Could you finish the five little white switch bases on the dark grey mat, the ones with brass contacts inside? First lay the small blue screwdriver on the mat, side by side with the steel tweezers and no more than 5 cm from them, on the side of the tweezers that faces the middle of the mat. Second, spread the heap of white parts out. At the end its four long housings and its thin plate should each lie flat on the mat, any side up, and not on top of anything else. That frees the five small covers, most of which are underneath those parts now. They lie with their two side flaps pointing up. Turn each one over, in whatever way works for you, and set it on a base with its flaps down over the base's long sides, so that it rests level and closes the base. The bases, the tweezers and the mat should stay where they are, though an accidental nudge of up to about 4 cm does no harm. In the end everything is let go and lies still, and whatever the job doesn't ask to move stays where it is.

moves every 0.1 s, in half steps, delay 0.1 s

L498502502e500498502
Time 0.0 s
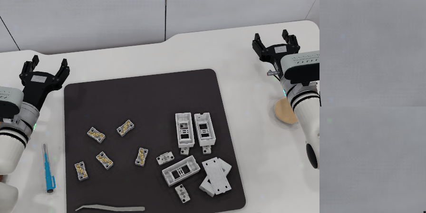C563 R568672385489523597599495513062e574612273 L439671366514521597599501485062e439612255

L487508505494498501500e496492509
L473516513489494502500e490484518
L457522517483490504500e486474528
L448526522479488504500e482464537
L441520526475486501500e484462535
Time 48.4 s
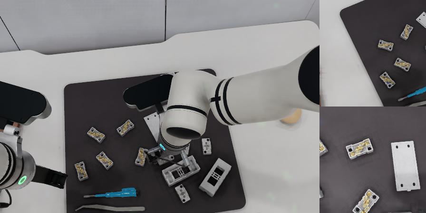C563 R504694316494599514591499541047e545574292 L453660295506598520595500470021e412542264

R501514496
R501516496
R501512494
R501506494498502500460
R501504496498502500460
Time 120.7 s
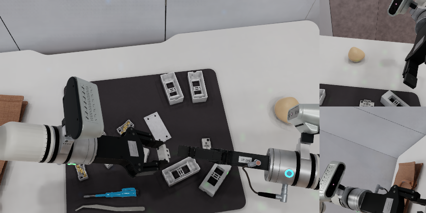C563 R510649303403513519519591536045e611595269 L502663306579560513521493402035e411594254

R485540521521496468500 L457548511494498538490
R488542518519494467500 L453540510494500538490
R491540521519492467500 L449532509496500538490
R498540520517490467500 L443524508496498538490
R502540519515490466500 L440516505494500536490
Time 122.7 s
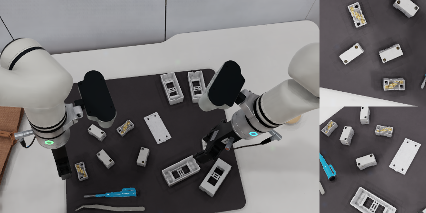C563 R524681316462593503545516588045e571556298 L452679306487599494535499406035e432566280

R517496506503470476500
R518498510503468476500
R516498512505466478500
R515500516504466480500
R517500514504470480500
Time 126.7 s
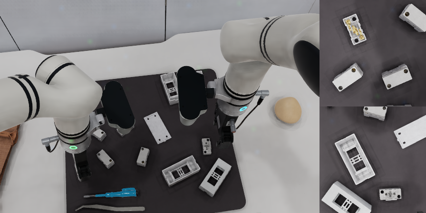C563 R533684324500600501495499600045e540560291 L458692309487599495535500406035e442578281

R478546489
R490528490
R495524493 L500502500
R497524497 L500502502
R497526493
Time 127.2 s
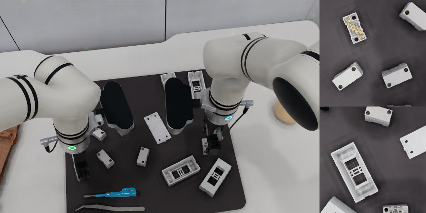C563 R529691324500600501495499600045e538569290 L457692309487599495535500406035e441578281

R499524494 L502500500
R501516496
R501514496 L500500498
R503516497 L498502498
R503514497
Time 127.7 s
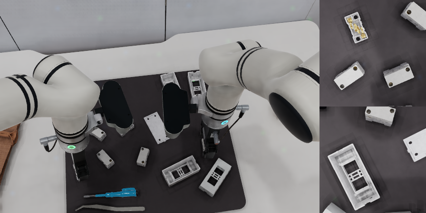C563 R528695324500600501495499600045e539574289 L457692309487599495535500406035e441578281

R503508495 L498502498
R505502497
R504502499 L496502499
L496502499
L494504499
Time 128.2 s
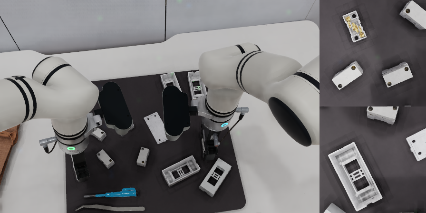C563 R528697323500600501495499600045e539575289 L457693308487599494535499406035e441578280

L496502501
R502500498498500500460 L496502501
R502500498500500500460 L496502501
R500500500500500500466 L496502501
R498500500500500500466 L496502501
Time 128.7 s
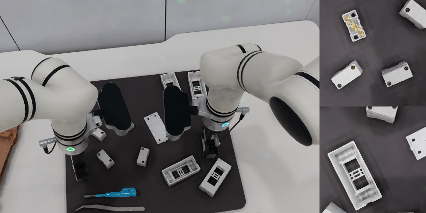C563 R529697323500600500495500600035e540575289 L457693308487599494535499406035e441578280

R498500500500500500466 L496502501
L496502501
L496502501
L496502501
L496502501
L496502501
L496502501
L496502501
L496502501
L496502501
L496500501
L496500501
L496502501
L496502501
L496502501502500500514
L496500501502500500514
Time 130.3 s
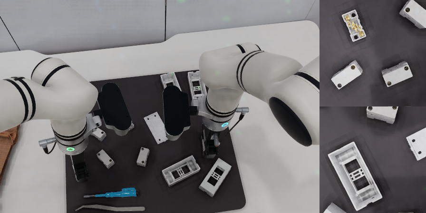C563 R528697323500600500495500600035e539575289 L457693308487599494535499406035e441578280

L496500501500502500512
hold
hold
hold
hold
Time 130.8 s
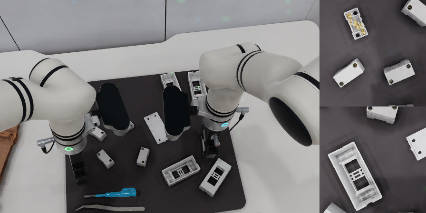C563 R528697323500600500495500600035e539574289 L456693308487599495535500406047e440578280

R498482500 L502494498
R498464500 L500488500
R484454499502500511490 L500484502
R471456494502500519490 L499484504
R461470483502504529490 L505478497500498498485
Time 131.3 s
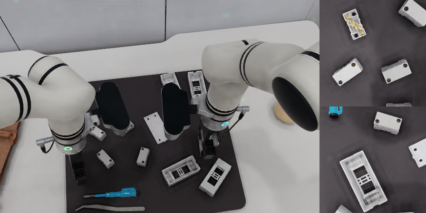C563 R525691320495600499494500600035e540568290 L456691308487599495535499406047e439576280

R449484481503504535490 L508472493499494494485
R454494476500506537490 L519472479493490486490
R456496476500508537490 L525476469488484481500
R462494476500510537490 L532484458485480476500
R469490475499510535490 L534488456486478472500
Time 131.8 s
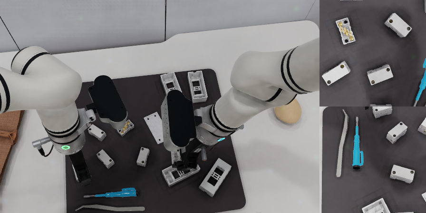C563 R508687312462592500494497600035e556563296 L462685303499599488542489410033e433573279

R478484479499512535490 L536488455486476472500
R478476479499512535490 L536488457484476472500
R484476478499512535490 L537480463484478472500
R482476478499512535490 L534474466484476472500
R487476475497512534490 L535468473486476472500
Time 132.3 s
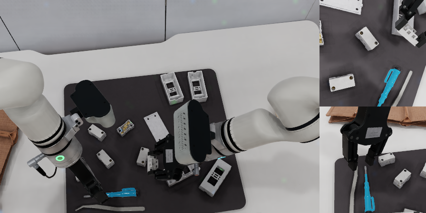C563 R496679306433574504501495600035e582575295 L472681292528593477553465423033e423576274

R487472475496512536490 L535468473483476474500
R492464478498512536490 L536464477484478472500
R498462479499514535490 L533462479486478472500
R500456482501514535490 L528458486486476472500
R501454484500514537490 L525454489484478472500
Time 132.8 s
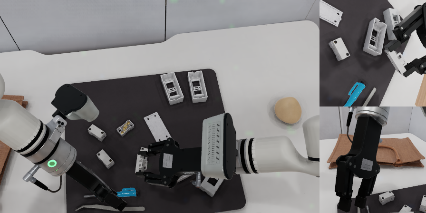C563 R491667303413548513511495599035e600592281 L482671286555579473555442440033e415580267

R503450484500514537490e528544438 L523450497483476474500
R507450487503514535490e519538443 L520448500483476474500
R514444491502514537490 L518444500484478472500
R522444491505514536490 L518446502484476472500
R533444491507516534490 L513442507486476472500
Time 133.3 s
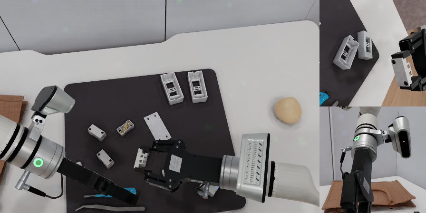C563 R492652300404517524524496597035e607603265 L489657285578558476547421461033e410584260

R539440492507516536490 L506440511486478472500
R541442492507514534490 L501438516484478472500
R538442494507514532490 L497438522484476472500
R526460493505510524490 L496448518487480477500
R515478495503506515490 L495462513489486483500
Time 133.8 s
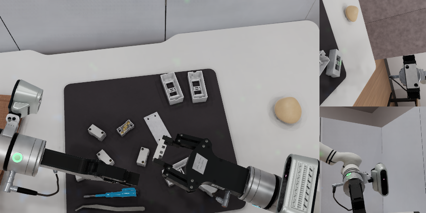C563 R501637299407487535536498593035e608609253 L491641289593534487532407481033e407588253

R511486496502504509490 L496472511492490488500
R509490498503504507490 L498478510496492491500
R507494497501504504490 L499484506495494493500
R502498498e499500504 L499486504497494493500
Re500498508 L499486506497494493500
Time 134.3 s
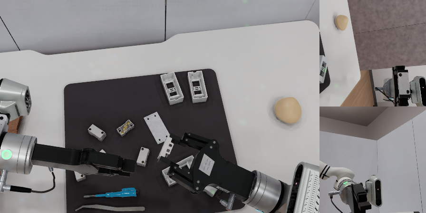C563 R503634298410480538539500592035e606611250 L490635291597525493524404489033e406590251

L499488506497494493500
L499486506497496493500
L499488504497496495500
L499494504
hold
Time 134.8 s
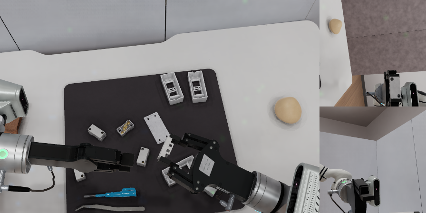C563 R503634298410480538539500592035e606610251 L490632292598520496519402492033e406590249

hold
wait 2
L512502511
L524504520
L538506523
L537506520
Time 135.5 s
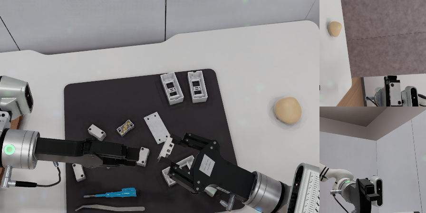C563 R503634298410480538539500592035e607610251 L493632295598519497519402492033e407591251

L534506515
L522506511
L519506506
L518506504
L518504500
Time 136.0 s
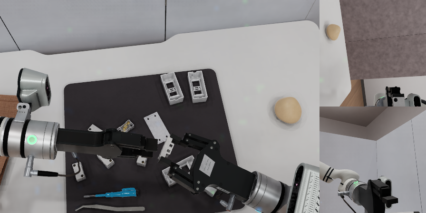C563 R503634298410480538539500592035e607610251 L499633298598519497519402492033e411593254

L518504500
L515502499
L515504497
L515504497
L511502496
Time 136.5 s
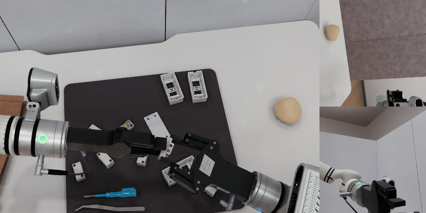C563 R503634298410480538539500592035e607610251 L503634299598519497519402492033e412594255

L507502497500502498466
L503502497500502498466
L503500497500502500479
L502498498500502500481
L502500498500502500481
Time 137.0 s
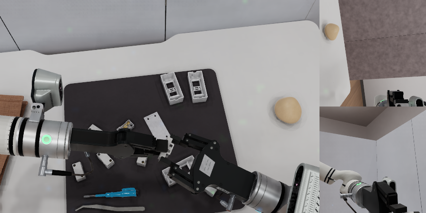C563 R503634298410480538539500592035e607610251 L504634299598519496519402492020e413594255

L501500496500500500481
hold
hold
hold
hold
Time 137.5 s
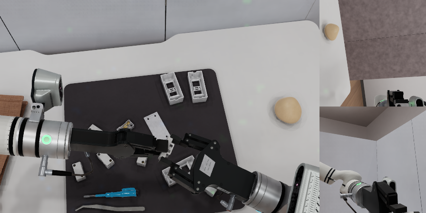C563 R503634298410480538539499592035e607610251 L504634299598519497519402492020e412594255

R500500500500500500518
R500500500500500500518
R500500500500500500516
hold
L499502504
hold
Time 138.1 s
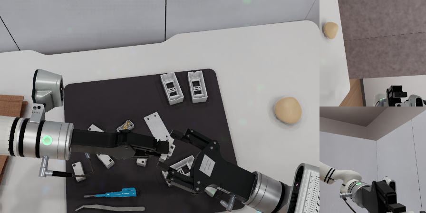C563 R503634298410480538539499592052e607610251 L504634298598519496518402492020e413594255

hold
R518504494 L490498506
R536508485 L479498510
R550522488495502495500 L475510511505502507490
R552528495492504490500 L477522511509504514490
R537534516486508481500 L487544503516506522490
R520540533479510475500 L494560499521508527490
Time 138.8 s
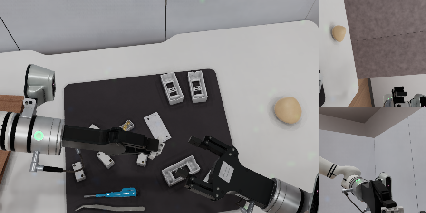C563 R511637297410485540541501591052e611607249 L500638300596526496525404487020e412592257

R509540543475512472500 L499568494522508531490
R507542544476512470500 L501568496522508531490
R510540539476510470500 L498564500522508531490
R513540535476510470500 L493562503524508532490
R518538529476510470500 L488556508524508532490
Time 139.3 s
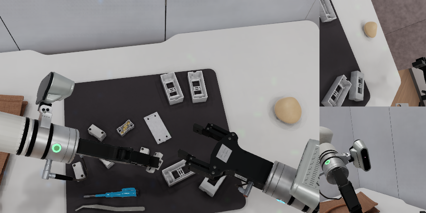C563 R513647308415516549551509586052e619600248 L499655299585552497548419468020e411589258

R522538521475510472500 L483554511522508531490
R529540517474512470500 L483552515522510529490
R530540515474512470500 L483552515524510530490
R528536504473510474500 L480546518524508532490
R531532500473510474500 L477540522524510532490
